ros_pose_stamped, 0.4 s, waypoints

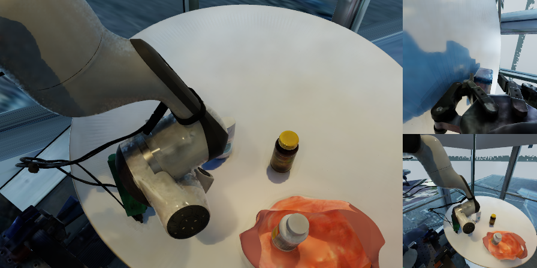R 504 5 36, 51 70 -50, 25 44 87, 56. Camera 156 -390 776, 46 34 -82, 60 -80 0
pose: {position: {x: 0.5040, y: 0.0050, z: 0.0364}, orientation: {x: 0.245, y: 0.831, z: 0.472, w: 0.166}}
gripper: {position: 0.0559}

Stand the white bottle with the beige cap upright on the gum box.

pose: {position: {x: 0.4860, y: -0.0265, z: 0.0412}, orientation: {x: 0.244, y: 0.830, z: 0.473, w: 0.166}}
gripper: {position: 0.0555}
